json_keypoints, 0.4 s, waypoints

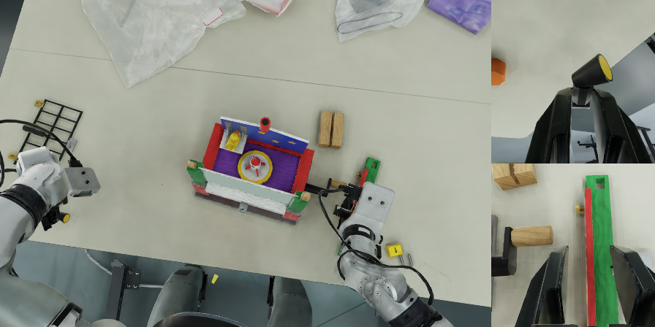R 299 -200 54, 70 -12 -70, -17 -98 0, 30. L 174 353 47, -37 18 -91, -75 -63 18, 13. Camera 141 -16 837, 24 4 -97, 17 -98 0
{"right": {"points": [214.2, -185.1, 138.1, 303.0, -175.2, 54.3, 294.4, -224.0, 54.1]}, "left": {"points": [218.2, 331.2, 156.1, 161.2, 342.5, 49.8, 186.1, 363.5, 43.8]}}

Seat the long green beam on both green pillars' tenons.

{"right": {"points": [236.2, -191.1, 102.5, 323.2, -186.3, 17.5, 316.2, -225.6, 17.6]}, "left": {"points": [218.2, 331.4, 156.4, 166.3, 346.7, 48.8, 181.3, 359.4, 45.3]}}
